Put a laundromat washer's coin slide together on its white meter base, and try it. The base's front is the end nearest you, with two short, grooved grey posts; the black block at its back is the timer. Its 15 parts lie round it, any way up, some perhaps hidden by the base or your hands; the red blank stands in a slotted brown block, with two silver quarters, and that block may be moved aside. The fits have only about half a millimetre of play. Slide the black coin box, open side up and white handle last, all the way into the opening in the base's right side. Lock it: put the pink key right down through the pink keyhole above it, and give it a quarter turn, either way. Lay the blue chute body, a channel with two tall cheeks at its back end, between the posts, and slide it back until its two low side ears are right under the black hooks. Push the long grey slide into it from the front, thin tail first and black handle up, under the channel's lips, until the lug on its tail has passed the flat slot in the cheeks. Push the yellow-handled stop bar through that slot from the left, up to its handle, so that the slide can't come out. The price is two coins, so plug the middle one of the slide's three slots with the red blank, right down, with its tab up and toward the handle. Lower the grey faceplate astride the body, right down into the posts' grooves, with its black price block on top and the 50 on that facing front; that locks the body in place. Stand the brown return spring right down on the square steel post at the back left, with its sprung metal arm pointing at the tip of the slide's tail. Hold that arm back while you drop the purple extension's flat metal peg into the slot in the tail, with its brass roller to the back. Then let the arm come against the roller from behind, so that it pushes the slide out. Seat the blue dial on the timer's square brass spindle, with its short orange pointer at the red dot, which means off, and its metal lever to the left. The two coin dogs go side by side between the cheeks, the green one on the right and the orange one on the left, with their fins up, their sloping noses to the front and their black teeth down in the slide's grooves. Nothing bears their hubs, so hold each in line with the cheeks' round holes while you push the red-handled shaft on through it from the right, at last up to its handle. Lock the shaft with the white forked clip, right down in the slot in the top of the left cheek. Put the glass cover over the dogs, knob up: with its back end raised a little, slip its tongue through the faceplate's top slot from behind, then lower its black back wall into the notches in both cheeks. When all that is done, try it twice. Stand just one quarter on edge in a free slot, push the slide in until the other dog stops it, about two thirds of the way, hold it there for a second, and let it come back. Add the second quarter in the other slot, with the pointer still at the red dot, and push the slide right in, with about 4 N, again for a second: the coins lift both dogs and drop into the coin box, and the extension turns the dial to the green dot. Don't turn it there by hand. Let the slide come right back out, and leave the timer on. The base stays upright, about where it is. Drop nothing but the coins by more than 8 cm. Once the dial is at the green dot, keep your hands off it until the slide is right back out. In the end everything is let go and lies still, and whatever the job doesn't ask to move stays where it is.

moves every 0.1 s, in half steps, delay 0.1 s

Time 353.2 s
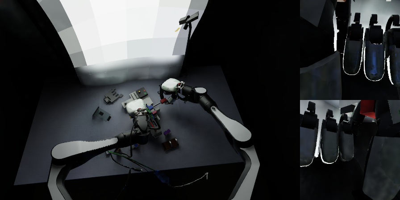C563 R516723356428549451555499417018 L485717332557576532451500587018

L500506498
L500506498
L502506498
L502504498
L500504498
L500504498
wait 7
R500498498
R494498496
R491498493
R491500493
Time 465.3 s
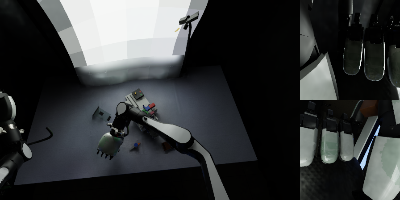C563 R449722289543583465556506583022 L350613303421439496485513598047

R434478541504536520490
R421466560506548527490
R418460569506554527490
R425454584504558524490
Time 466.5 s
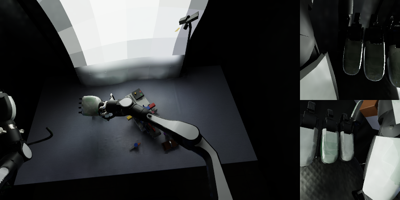C563 R425703336462586465592532479022 L350613303421439496485513598047

R564506580485566493490
R577518561479564486490
R584522547475564484490
R586528529475558482490
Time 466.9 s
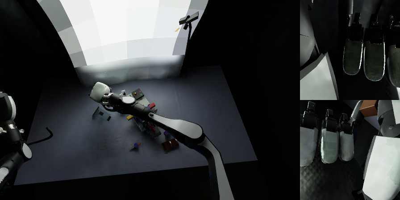C563 R436706348455585471578522441022 L350613303421439496485513598047

R585532515473552482490
R566540503479538484490
R546542498485528489490
R522528498493514493490
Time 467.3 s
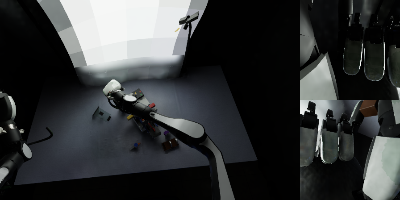C563 R452713351454584472555501416022 L350613303421439496485513598047

R506512500
hold
R496498502
R498496502
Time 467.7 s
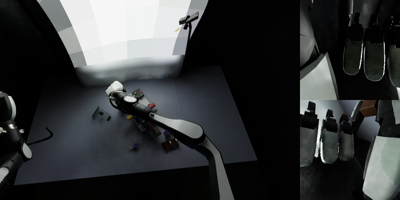C563 R453716350455585471553499415022 L350613303421439496485513598047

R498496502
R498498502
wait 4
R500498500
hold
R502500502500498498490
R502502504500496496490
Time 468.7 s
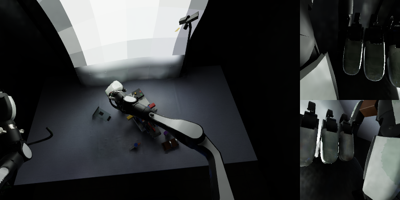C563 R453715351457586472554499416022 L350613303421439496485513598047

hold
hold
hold
hold
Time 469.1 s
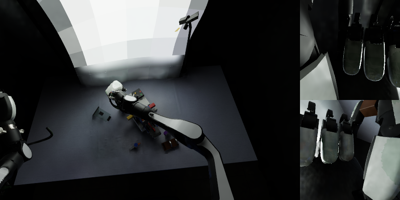C563 R453715351458586471554499416022 L350613303421439496485513598047

hold
R502500498
R504502496498502502490
R504502498
R504504502
R502506502
R500510500
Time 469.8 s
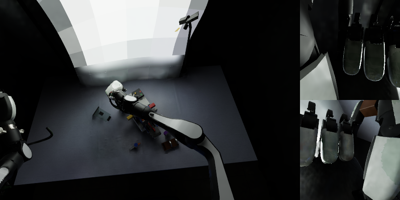C563 R453715351456585471554499416022 L350613303421439496485513598047

R502512498
R500514498
R502510498
R502506500
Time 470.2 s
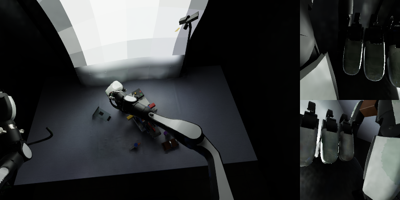C563 R453716351456585471554499416022 L350613303421439496485513598047

R502506500
R502506498
R502506500
R502506500
R502506500
R500506498
R500506498
R502506500
R502506500
R500504500
R502504500
R502496500
R504488500
R506488499
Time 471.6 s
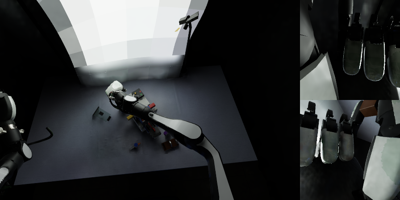C563 R453716351457585471554499416022 L350613303421439496485513598047

R506492500
R504494502
R502498502
R500500500
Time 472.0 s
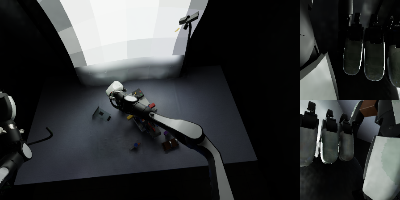C563 R453716351457585471554499416022 L350613303421439496485513598047

R498504498
R500506500
R500506500
hold
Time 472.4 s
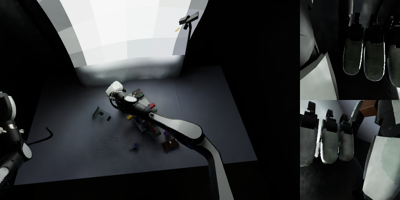C563 R453717351457585471554499416022 L350613303421439496485513598047

hold
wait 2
R500502500
R500508500
R500514500
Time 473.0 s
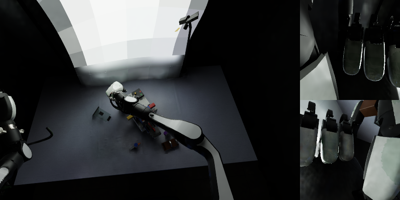C563 R453718351456585471554499416022 L350613303421439496485513598047

R500518500
R500518500
R500512500
R500510500
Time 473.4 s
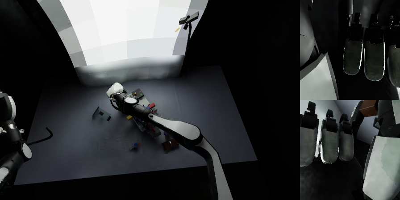C563 R453721351457585471554499416022 L350613303421439496485513598047

R500514500
R500512500
R500506500
hold
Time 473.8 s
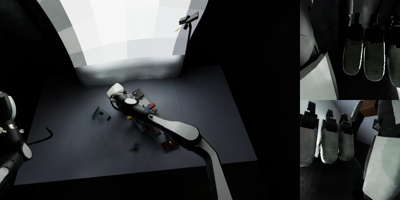C563 R453722351456585471554499416022 L350613303421439496485513598047

hold
hold
R500504500
hold
R500504500
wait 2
R500504500
R500504500
hold
R500504500
R500504500502498498519
R500504500502500498519
R500504500500500500515
R500504498498500500509
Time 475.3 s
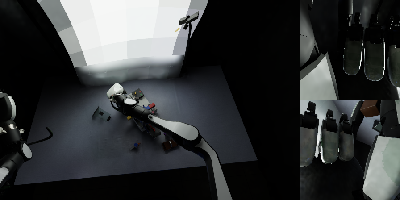C563 R453722351457585471554499416029 L350613303421439496485513598047

R502500500500500500506
R500498500500500500505
R500500500500500500505
R500500500500500500505
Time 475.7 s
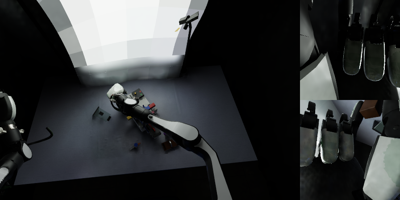C563 R453723351457586471554499416031 L350613303421439496485513598047

R500494502
R500488502
R498478502
R498468502
R494448500
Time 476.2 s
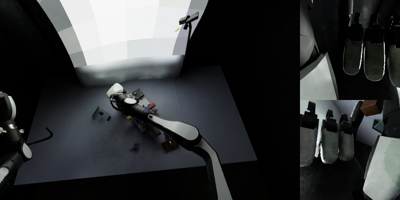C563 R453720351457586471554498416031 L350613303421439496485513598047

R490432497
R492450497
R496474500
R502496500
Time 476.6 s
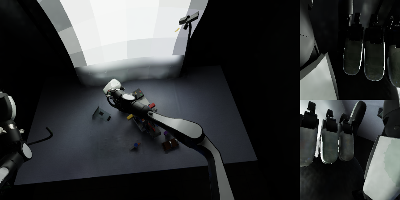C563 R451711351457586471554499416031 L350613303421439496485513598047

R504502500
hold
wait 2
R500490504504498504500
R497478508505496506500
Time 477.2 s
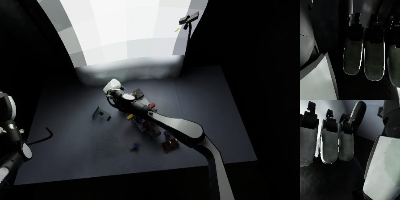C563 R451711351456585472554500416031 L350613303421439496485513598047

R495450516511490511500
R490426521515486517500
R490398521522478526500
R495386518526470530500
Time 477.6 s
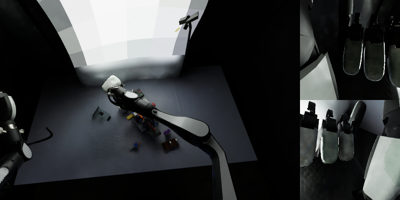C563 R450702353451583474559510420031 L350613303421439496485513598047

R508394497526458528500
R518402481524452526500
R532426452520446520500
R542446433517440511500
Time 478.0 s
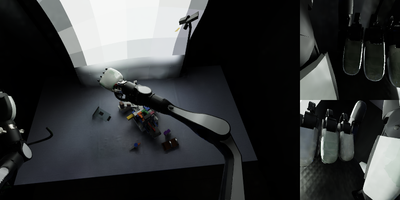C563 R449680348442575469576537447031 L350613303421439496485513598047

R561476421519436494500
R569492413515438489500
R577510414516442481500
R581522416514444477500
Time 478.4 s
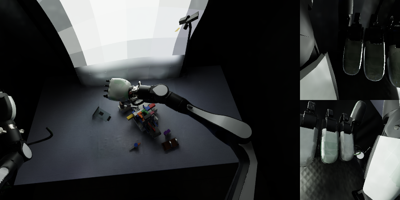C563 R458679334461582458592535483031 L350613303421439496485513598047

R587532425514446473500
R590536431515448469500
R595540440513452467500
R599542446513456467500
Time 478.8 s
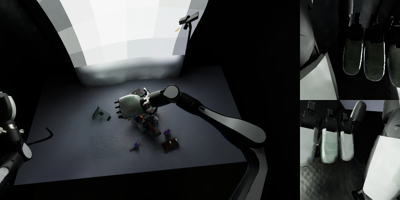C563 R475686319494591458596516521031 L350613303421439496485513598047

R602548456509460467500
R604554460507462464500
R601562468507466464500
R597568472505470466500
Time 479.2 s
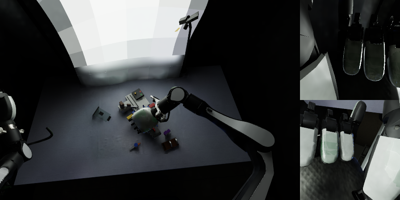C563 R496697311529590469587489549031 L350613303421439496485513598047

R588578479502476470500
R582588485502480474500
R567600486500484478500
R558606483498488480500
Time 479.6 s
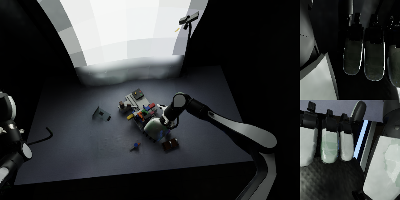C563 R511713308548585478575473561031 L350613303421439496485513598047

R535568487499494488500
R513530493499498494500
R496504498
R494500500
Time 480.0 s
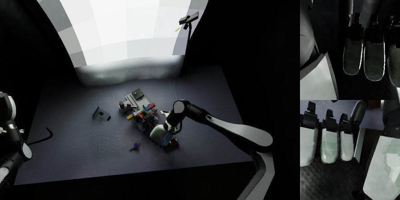C563 R516722306554581478571469563031 L350613303421439496485513598047

hold
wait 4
R500510504
R501520508
R503536512
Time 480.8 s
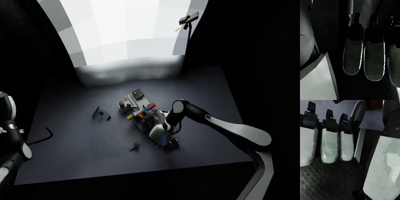C563 R515723307553582479571470563031 L350613303421439496485513598047

R507546515
R507542511
R505534506
R502520502498500500467
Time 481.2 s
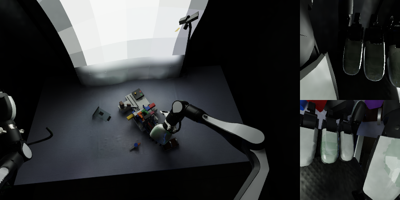C563 R516729309554582479571470563031 L350613303421439496485513598047

R500508500498500500466
R500502500500500500481
R500502498500500500485
R500502498500500500485
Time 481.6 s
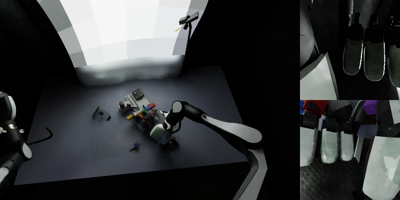C563 R516731310553582478572470563018 L350613303421439496485513598047

R500502498500500500485
R502498500
R502494500
R502482500
R502472500
R500452500
R502438500
R500456502
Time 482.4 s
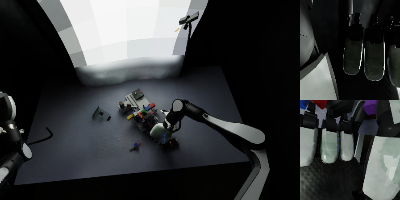C563 R516725310554581478572470563018 L350613303421439496485513598047

R500478502
R504494500
R504498498
hold
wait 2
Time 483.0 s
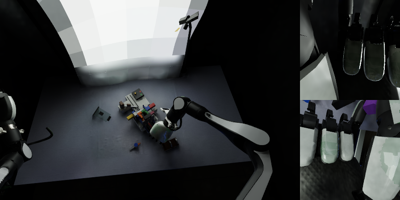C563 R516721310553582478572470563018 L350613303421439496485513598047

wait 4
R500488506502500502490 L498500498500498500505
R499476512502502504490 L496498498498496498505
R499452532505506510490 L488498497499494492508
R500434548509508515490 L480500496499492486508
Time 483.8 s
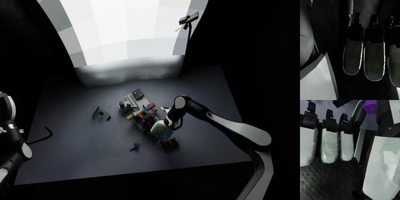C563 R516718311552583479572471563018 L350613303421439495482514597048

R498430576516512525490 L474508502502496476512
R496434596519516532490 L469520509507500466511
R485448605521526536490 L470538518514506453513
R471462608525530538490 L470556526519512441511
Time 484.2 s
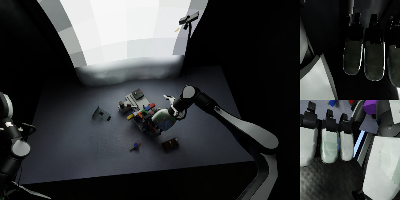C563 R514706324535592485581479555018 L345614303414450491480516597056

R452464600523534538490 L479572534522512434512
R442460594519536538490 L487580539519510435510
R429450586517538538490 L495590540520508431510
R421444580513540537490 L503596538515504435509
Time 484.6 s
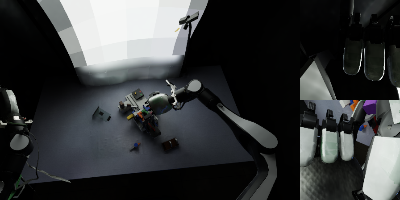C563 R503696345503600496595498530018 L340631309400499493493507599064

R416440569507542537490 L511604535514500433509
R412436563503544538490 L519606534509498437508
R419440557497548536490 L530610527509496437508
R425444552489552535490 L536610523509492437507
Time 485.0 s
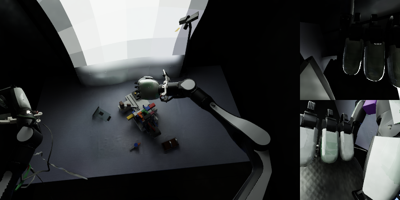C563 R488684359477597502597523499018 L343653315411545494493500600069

R435460539481554531490 L543608516505488440508
R441472529476556526490 L549608512505488442507
R453498508466554517490 L557606509503486442507
R458516493461552513490 L562600503500484446507
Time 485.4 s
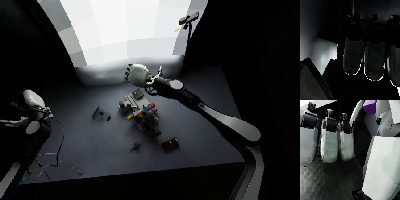C563 R480679365460592499585537462018 L350672316435575490485500599072

R466540475460546503490 L570598500503478444507
R472562455454542498490 L575596496500478446507
R475588438448534496490 L579588492498476448507
R481600438457528490490 L583584489498474448506
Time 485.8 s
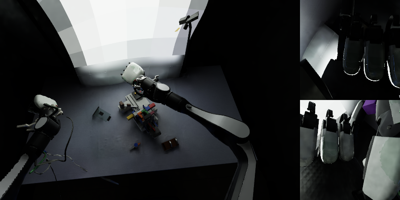C563 R476687361455588487566523429018 L364691316471595485471506595076

R487610441465522491490 L589578487498470448507
R495614445471516488490 L592574486496468450506
R499574468485508491490 L597566488496466450507
R497532488494502496490 L601560488496464448507
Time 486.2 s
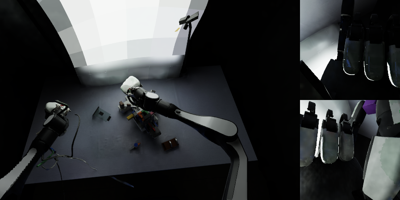C563 R474706350456586473556502417018 L382707313512598484454520587079

R498504502 L601550490494460449507
L601544490494458449506
L601534496494456451507
L598526498494456453506
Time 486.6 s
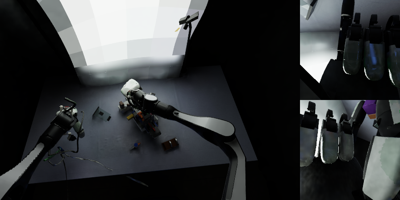C563 R474709349457586472556500417018 L404717311555583494441544567083

L596514506494452453506
L594508508492452455506
L587500515492452457505
L583494521492452457505
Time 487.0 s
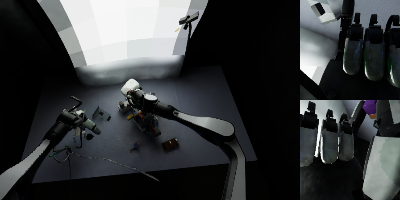C563 R474709349457586472556501417018 L423719313577562515439566543085

L576486528492450457500
L572480532492448457500
L565474538491448459500
L561470539489450459500
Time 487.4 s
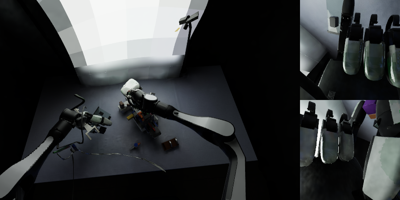C563 R474709349457586472556501417018 L437715319581539544450585517086

L553468541487450461500
L549468542485448461500
L541470544483448460500
L537470543481450460500
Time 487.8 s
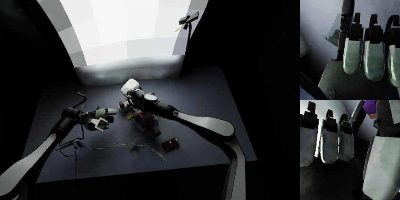C563 R474709349457586472556501417018 L446709328567524570474596493086

L529476543479452462500
L527480540477452462500
L523486540475452462500
L521490538473452462500
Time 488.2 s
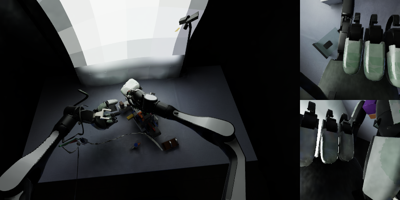C563 R474709349457586472556501417018 L451705337544521587507596474086

L517500538471452463500
L515508535471454463500
L513524533469456461500
L511536531467456461500
